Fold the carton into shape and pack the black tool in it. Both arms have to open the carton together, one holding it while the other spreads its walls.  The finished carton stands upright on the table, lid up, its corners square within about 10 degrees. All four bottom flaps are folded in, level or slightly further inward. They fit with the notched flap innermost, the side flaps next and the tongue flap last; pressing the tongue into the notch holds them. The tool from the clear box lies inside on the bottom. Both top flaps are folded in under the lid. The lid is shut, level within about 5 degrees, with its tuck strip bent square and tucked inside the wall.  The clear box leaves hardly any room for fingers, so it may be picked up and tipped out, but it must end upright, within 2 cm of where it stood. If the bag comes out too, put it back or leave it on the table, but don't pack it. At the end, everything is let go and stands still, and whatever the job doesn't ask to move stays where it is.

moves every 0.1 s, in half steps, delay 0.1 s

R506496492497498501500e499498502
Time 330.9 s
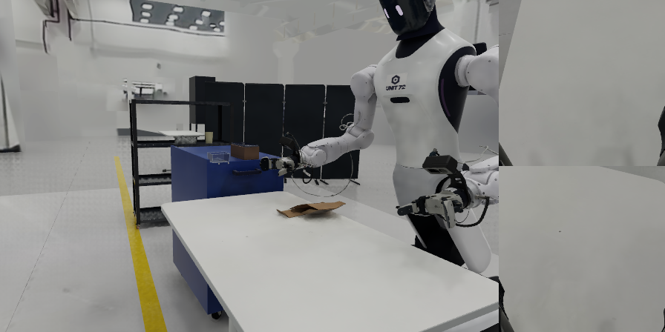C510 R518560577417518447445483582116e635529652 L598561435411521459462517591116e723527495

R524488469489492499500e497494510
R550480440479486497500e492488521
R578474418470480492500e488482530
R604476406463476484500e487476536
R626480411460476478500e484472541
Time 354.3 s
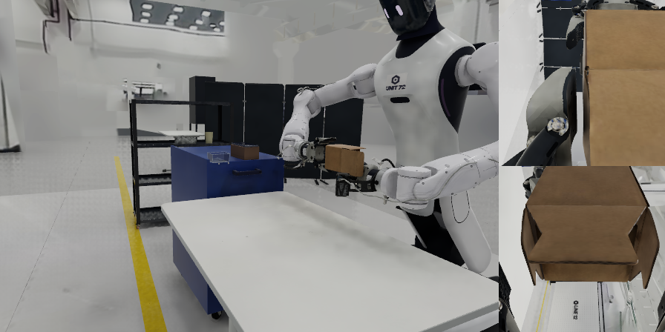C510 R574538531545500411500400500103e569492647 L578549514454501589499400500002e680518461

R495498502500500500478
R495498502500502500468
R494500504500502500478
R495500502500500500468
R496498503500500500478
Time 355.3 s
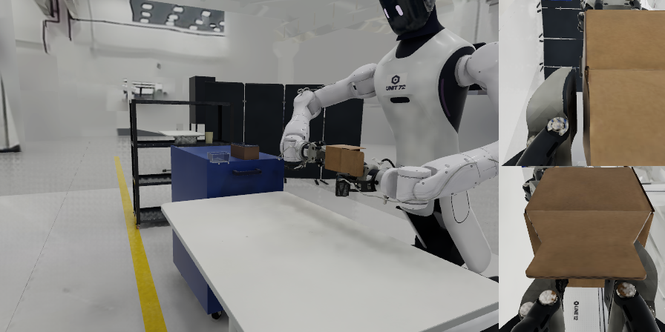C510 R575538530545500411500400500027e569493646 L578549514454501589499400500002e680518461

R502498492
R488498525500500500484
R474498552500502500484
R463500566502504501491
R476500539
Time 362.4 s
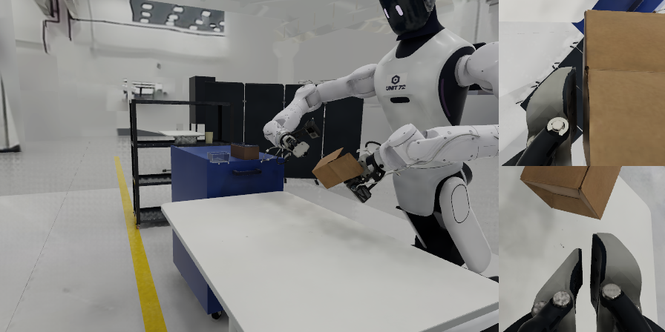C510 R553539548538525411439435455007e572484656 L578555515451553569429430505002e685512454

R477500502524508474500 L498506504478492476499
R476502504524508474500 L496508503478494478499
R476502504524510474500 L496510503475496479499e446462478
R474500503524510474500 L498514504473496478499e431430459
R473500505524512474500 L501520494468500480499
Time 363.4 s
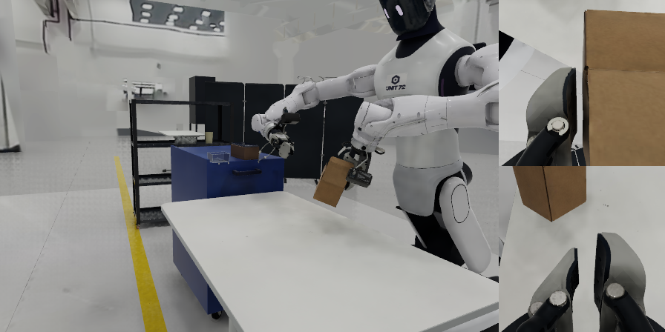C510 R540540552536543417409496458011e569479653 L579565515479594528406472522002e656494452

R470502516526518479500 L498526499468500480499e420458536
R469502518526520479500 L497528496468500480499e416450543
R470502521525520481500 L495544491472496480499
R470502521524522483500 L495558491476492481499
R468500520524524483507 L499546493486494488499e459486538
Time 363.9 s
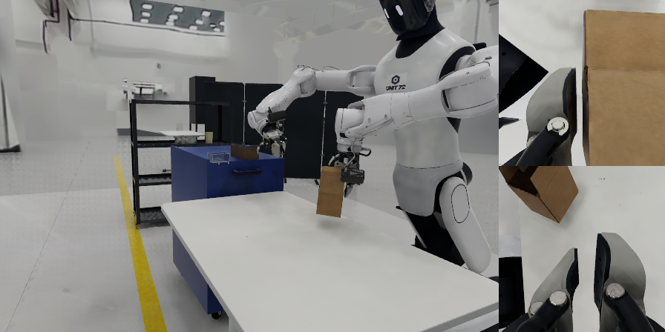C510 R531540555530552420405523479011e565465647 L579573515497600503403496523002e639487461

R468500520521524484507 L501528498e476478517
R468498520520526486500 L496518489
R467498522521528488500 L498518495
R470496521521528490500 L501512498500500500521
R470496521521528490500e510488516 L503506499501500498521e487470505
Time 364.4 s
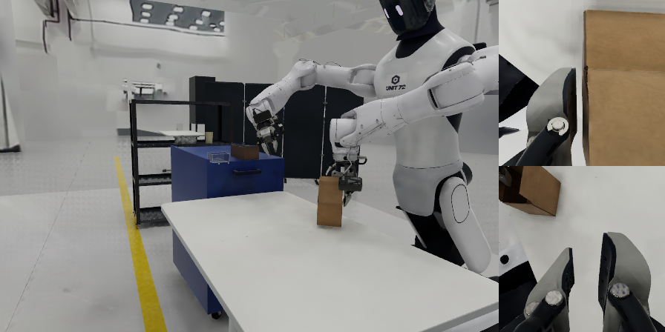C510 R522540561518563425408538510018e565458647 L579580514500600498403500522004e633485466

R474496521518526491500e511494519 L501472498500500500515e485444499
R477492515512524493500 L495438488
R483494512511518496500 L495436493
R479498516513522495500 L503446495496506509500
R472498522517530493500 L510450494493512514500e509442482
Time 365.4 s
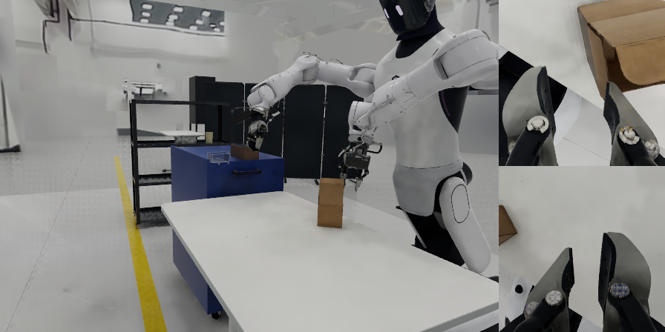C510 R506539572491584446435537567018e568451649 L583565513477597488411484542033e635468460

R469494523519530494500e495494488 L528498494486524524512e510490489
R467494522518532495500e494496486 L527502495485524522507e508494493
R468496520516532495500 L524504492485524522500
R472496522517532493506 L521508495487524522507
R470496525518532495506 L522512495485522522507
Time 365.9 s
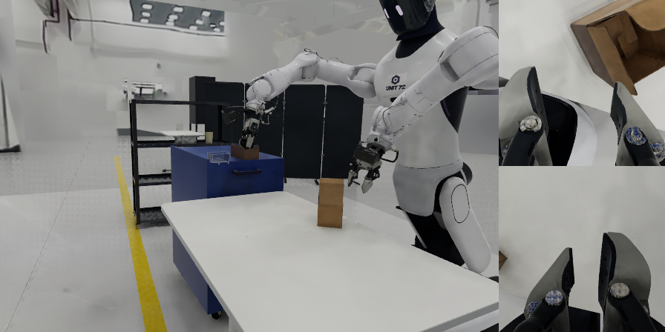C510 R498538578483591462458528586018e566449646 L587564511454587484426473562044e638467458

R472496526517532497500 L520516496485522522511
R473496527515534496500 L518518500485524522508
R474496530513534495500 L516520499485524522512
R474496530513534497500 L515522501485524522509
R475496532512534499500 L512524499485522522513e500538504
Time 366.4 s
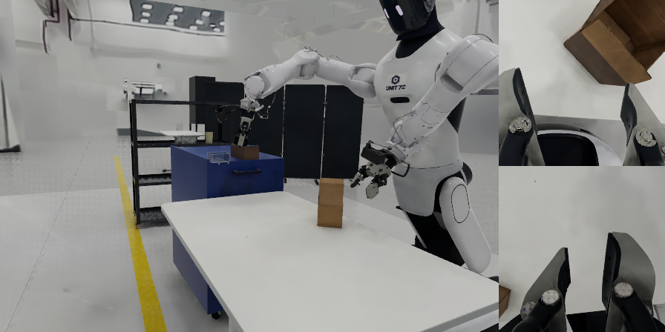C510 R490537587478596484493515599024e564447640 L589566511430570486451468581062e637472458

R477496533511534501500 L510526498485522522509e504544504
R480496537510536503500e496510496 L508528497485522522514
R481496538509536504500 L505528498485522522510
R483498539506536505500 L501530498484522523514
R484498541504536504500 L501530498482522522510e518552500
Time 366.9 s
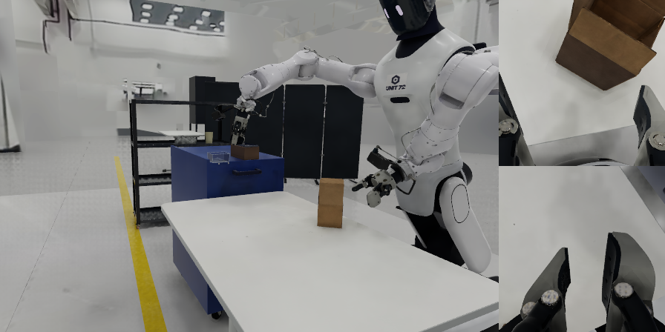C510 R485536597474596502527506596024e563448638 L590570512413550495478471593083e637481461

R487496545504536506500 L501530498482524522514e528554494
R488496547505536509500 L501532494485520522510
R491498545503536508500e503478490 L498532495484520523514
R491498545505536509500 L496530500484524523509e523548503
R484494550508536511500 L493532501484524523513e532550498
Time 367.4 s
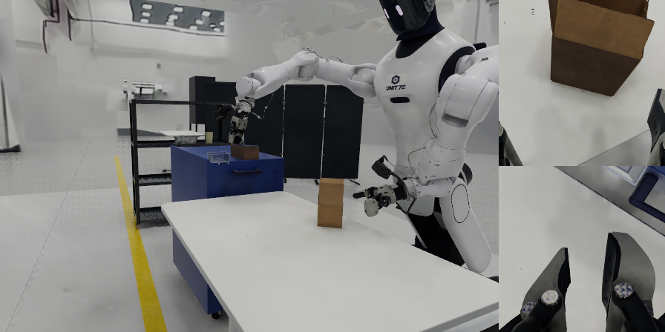C510 R482536609471595514558506581024e563449638 L588576514405529510505483598104e639492463

R485498548506536510500 L488534492484518523509
R485508544507532508500 L476534504484518523506
R486516533505528507500 L469534509486518520500e515544519
R490520524504522504500 L471528508490516515500e524540510
R493522514503516504500e491500464 L484516492495504506500
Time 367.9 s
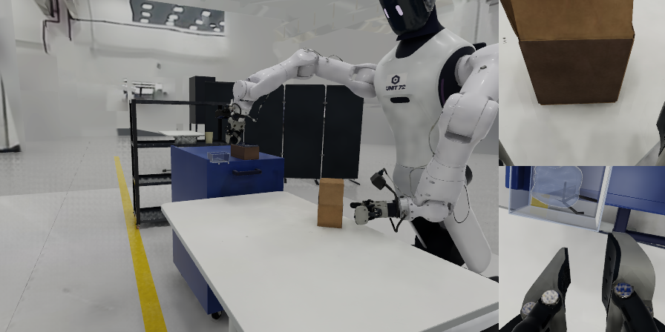C510 R478538620470591527579508560024e562448633 L583583516404512527527498596114e643503466

R492520507503512504500e492494458 L495506491
R491514513504510504500 L500502496
R492512512503510504500 L500502496e522510486
R495514506504508502500 Le528510485
R495514502504506502500e495500469 L500502491
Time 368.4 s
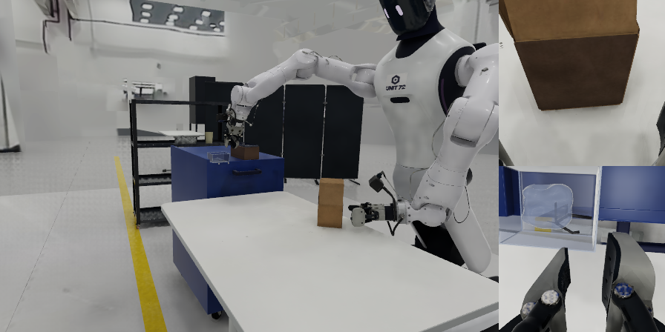C510 R477542622471590531585510552024e560449628 L582584516405510529529500596114e646505466

R495514502501506503500e496498467
R494510508503506504500
R496506507
Le518508491
Le515508492
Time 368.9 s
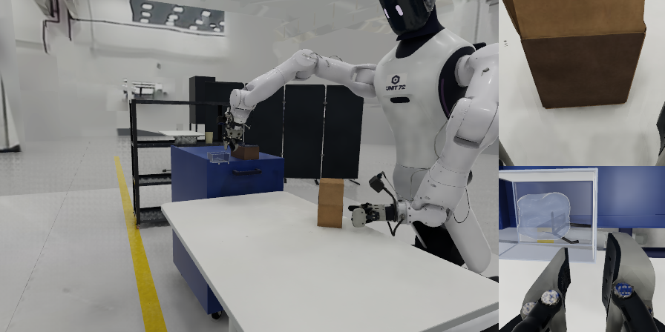C510 R476545623471590534588510547024e559450623 L582584516404510527528500596114e648506465

L500500496
hold
hold
hold
hold
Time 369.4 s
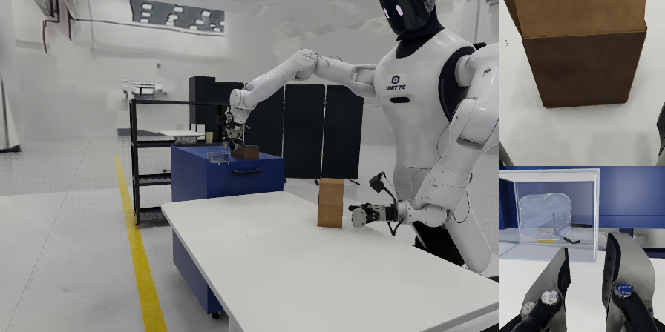C510 R476545623471589534588511547024e559450623 L582584515404510527527500596114e649506464

hold
hold
hold
R497518516 L484502505
R495532529 L471502510500498500500
R499530529 L472498511
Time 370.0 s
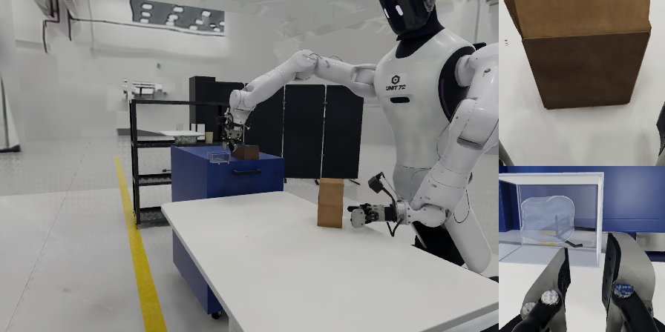C510 R475547624470589534587511547024e559451622 L580585515404511527527500596114e649507464

R497528521 L477498511
R493526514e494522481 L476500508e504510504
R496528513e495520478 L476498508e504510504
R495516511 L482500500
R497508505501502498477 L486500502
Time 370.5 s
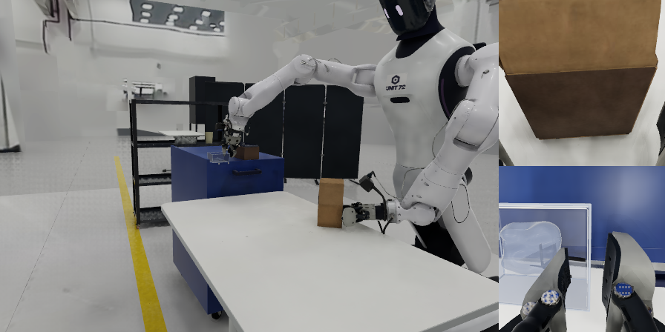C510 R474553629471590534588511547024e558456621 L574585517404511526526500596114e648508466

R500504500500502500477 L484500505
R501502498500500500488 L484498505
L484498505
L483498507
Re499496484 L485498504
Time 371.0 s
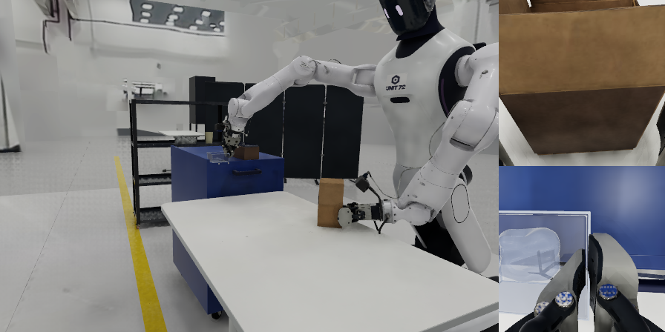C510 R473554629471589534588511547002e558457620 L571585518404511526526500597114e647508467

Re499496484 L492498503501500503460
L496498500501500503460
L498500504500500500462
L498498504500500500481
L498498504500500500493
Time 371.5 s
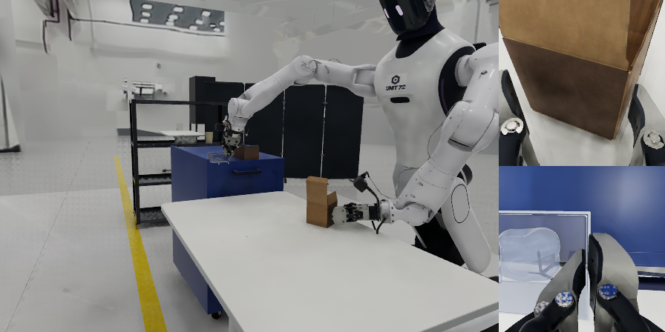C510 R473554629471589534588511547002e558456618 L570585518404510526526500597069e647509468

hold
hold
hold
hold
hold
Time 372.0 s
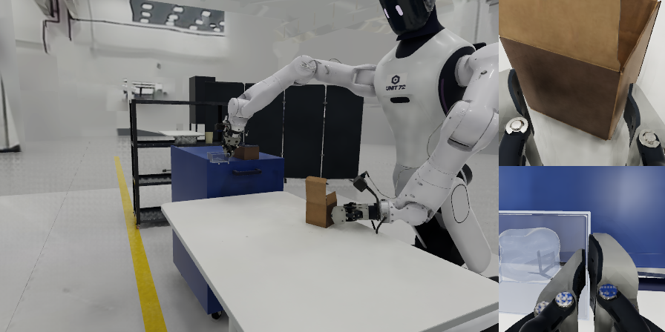C510 R473554629471589534588511547002e558456618 L570585519404510526526500597065e647509468

hold
hold
L500500500500500500540
L500500500500500500540
L500500500500500500537
L500500500500500500518
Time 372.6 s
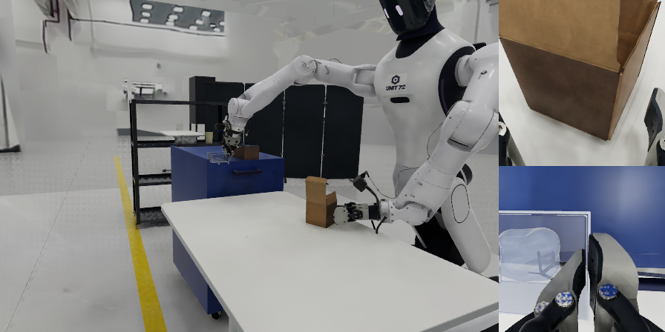C510 R473554629471589534588511547002e558456618 L570585519404510526526500597097e647508468

L500500500500500500507
hold
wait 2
L496500498500514500500
L493500496500526500500
L489500486497530501500
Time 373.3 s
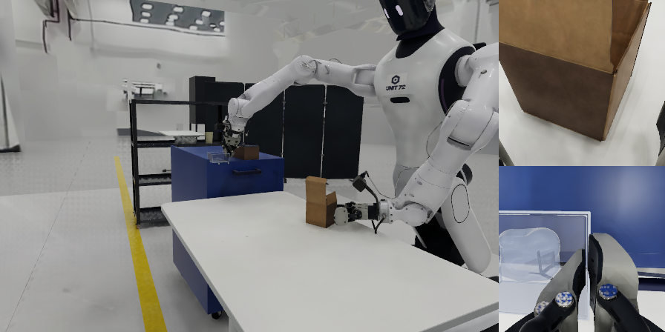C510 R473554629471589534588511547002e558456618 L570585520405510530530499595114e646508468

L490502488497532501500
L487502489497530501500
L486502493497530501500
L487502498497522501487
L487502500497514501487
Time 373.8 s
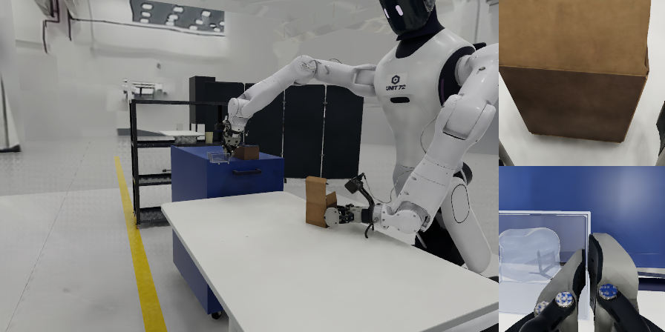C510 R473554629471589534588511547002e558456618 L567585519418510557557499582112e642504469

L489502508498512499492
L488502507498510499500
L491502505500506500500e503506504
L498502499500502500475e507506499
L502504496500500500475
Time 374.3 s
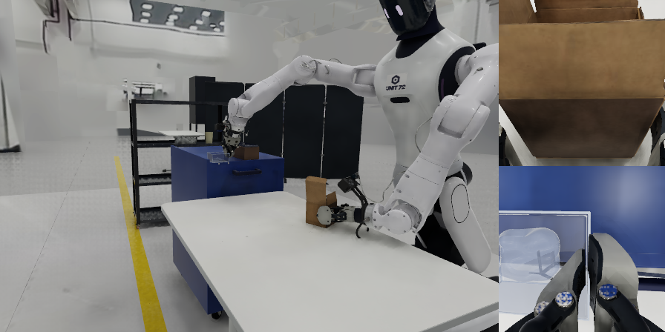C510 R473554629471589534588511547002e558456618 L564584520423510563564500577098e641504471

L502504496500500500483
L504504497500500500484
L504504500498500499484
L503504499498500499484
L503504499
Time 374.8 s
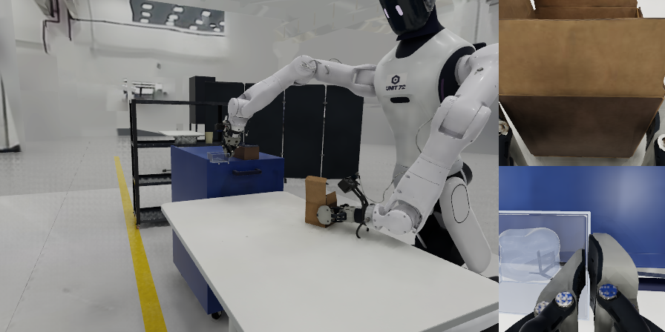C510 R473554629471589534588511547002e558455618 L564584520423509563564501577093e641505471

L503504499
L503504499
L503504499
L503504499
L503502499
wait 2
R512470495
R523440489
R529444472499490502499
R537470456499482502499
R546490451500482500499
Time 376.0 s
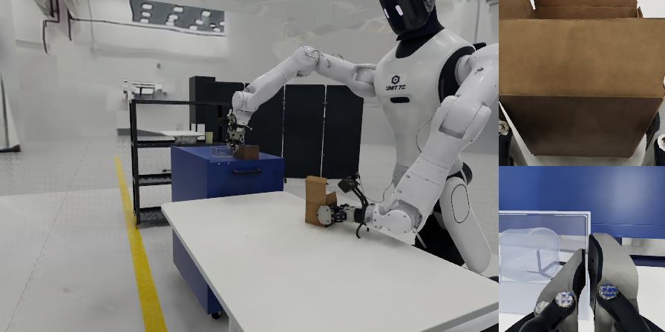C510 R479547625470590533586510551002e560446620 L564584520423510563564501577093e641505470

R544490452501484503499
R544492448501482503499
R546494447499480502499
R545498449499480502499
R546502447499480502499
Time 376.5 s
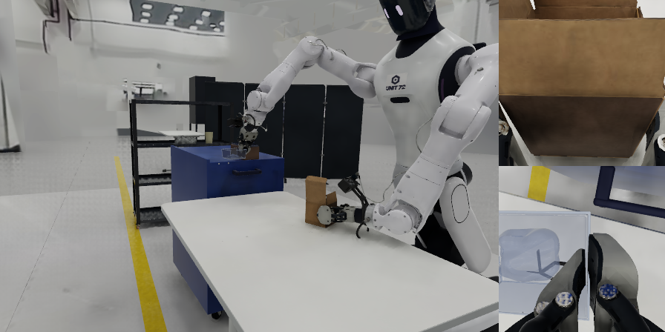C510 R492547612466590527577510564002e564436621 L564584520423510563564501577093e641505470

R546504447501480503499
R545508449501482503499
R545514449499482502499
R544516451499480502499e499500502
R545520453500480500499e497506501
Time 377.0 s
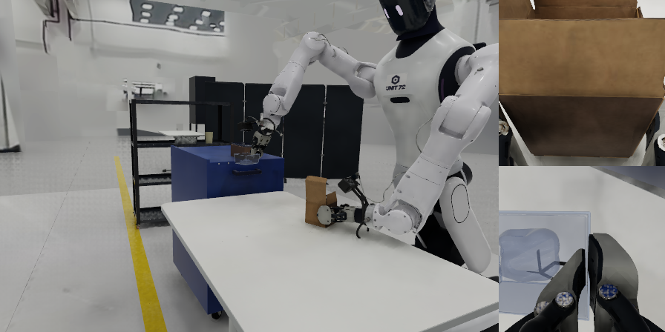C510 R505551600461590521565510575002e566433619 L564584520423510563564501577093e641505470

R547526454500482500499
R547530459499484502499
R546530456499482502499
R548532457500482500499
R546532456500482500499
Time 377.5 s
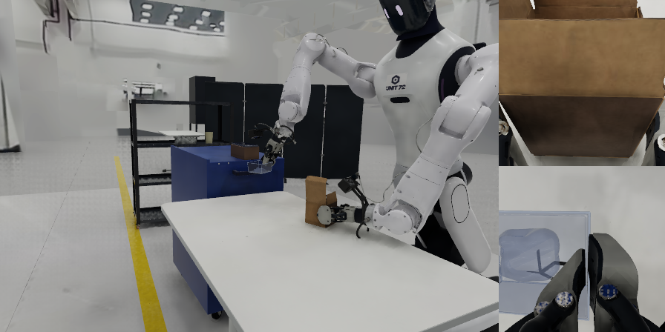C510 R518559590458590515552510585002e564435616 L564584520423510563564500577093e641505470

R545532458500482500499e487526485
R548532457501482503499e487530485
R548534457499484502499
R547538459500482500499
R538536463500484500499
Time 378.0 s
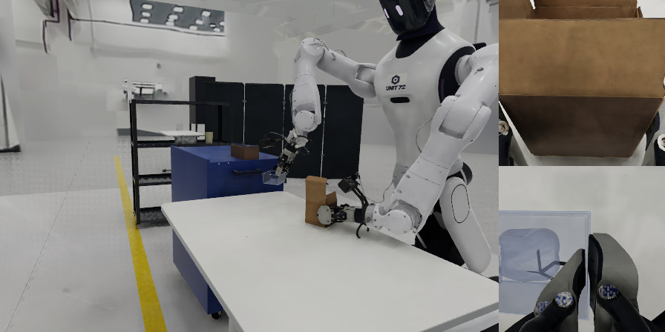C510 R530567581457590509540510591002e562441612 L564584520423510563564500577093e641505470

R530532470500486500499
R520522477499490502499
R509520487499494502499
R500522491
R495520493499496502499e493524501
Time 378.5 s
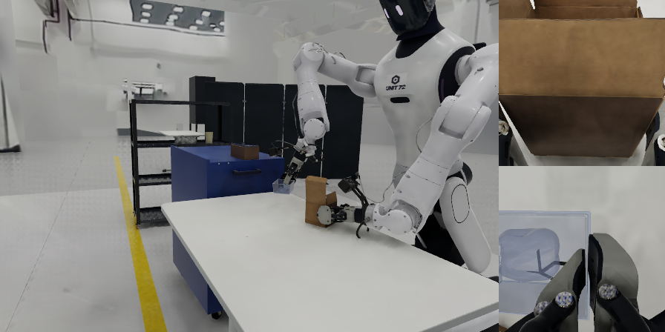C510 R538574575457590505531510595002e561447605 L564584520423510563564500577093e641505470

R495516493e494522504
R493514496
R491512496498498504499
R492510494
R494512495
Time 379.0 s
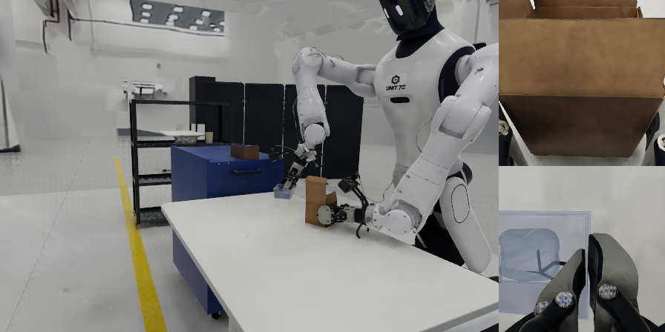C510 R538580574456590503528510595002e559452605 L564584520423510563564500577093e641505470

R493508496501498503499
R491502496
R491498496
R491496496
R491496496
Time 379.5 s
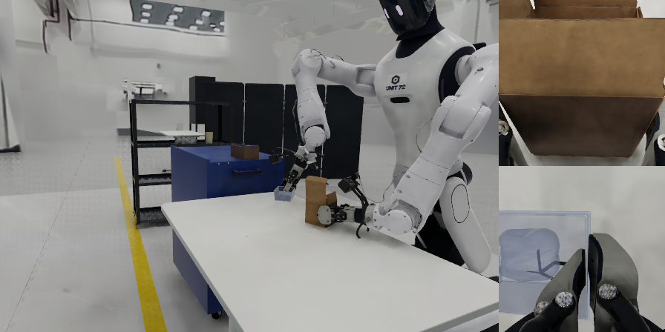C510 R538581574456590503527510596002e559453604 L564584520423510563564500577093e641505470

R491496496
R495498497
R496498498
R496498498
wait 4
R500500500513500491499
R501500503526500484499
R496496494529500483499
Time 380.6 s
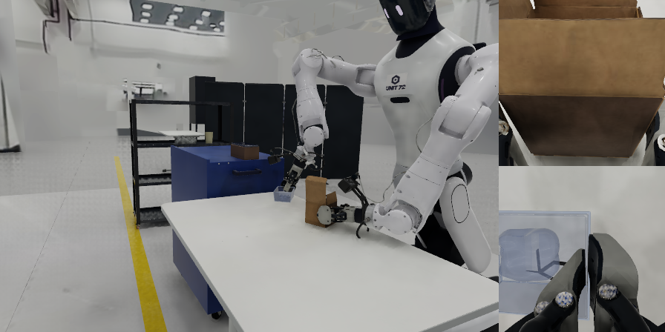C510 R538581575460591510527501596002e560453602 L564584520423510563564500577093e641505470

R497498496531500482499
R496500494504500497499
R499504493475500514499
R507504508470500516499e485506562
R508502511470500516499e485512562
